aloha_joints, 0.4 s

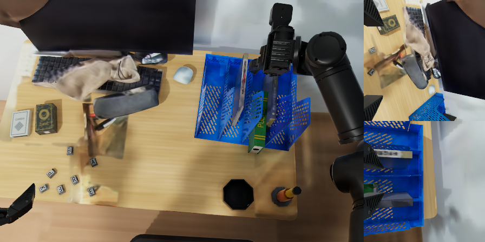R joints -78 -19 56 -46 -125 62 -71, 637 -157 200, 29 -2 -96, -8 -100 0, 41. L joints 37 25 81 -146 25 66 -72, 266 459 302, 76 -28 -59, -34 -94 0, 108. Camera 148 61 1071, 34 2 -94, 6 -100 0
[0.651, 0.434, 1.420, -2.555, 0.439, 1.154, -1.264, 1.00, -1.363, -0.334, 0.976, -0.807, -2.179, 1.076, -1.234, 0.38]

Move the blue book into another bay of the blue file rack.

[0.651, 0.434, 1.420, -2.555, 0.439, 1.154, -1.264, 1.00, -1.349, -0.391, 0.973, -0.832, -2.164, 1.104, -1.198, 0.39]
